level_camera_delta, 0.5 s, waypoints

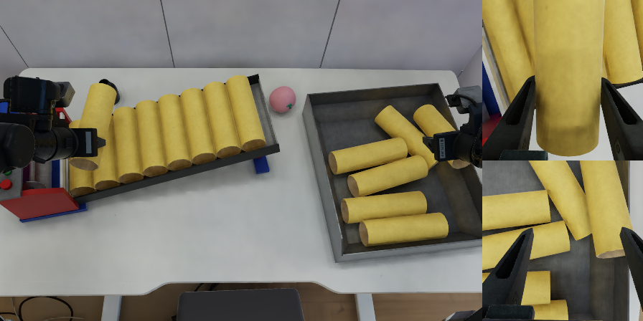R 418 684 417, 3 75 66, 99 -13 11, 75. L -287 677 393, 15 85 51, 99 -14 -6, 54. Camera 863, 1 88 47, 100 -1 0

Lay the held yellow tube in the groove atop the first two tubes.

R528510499491488478501 L476502501498479508488
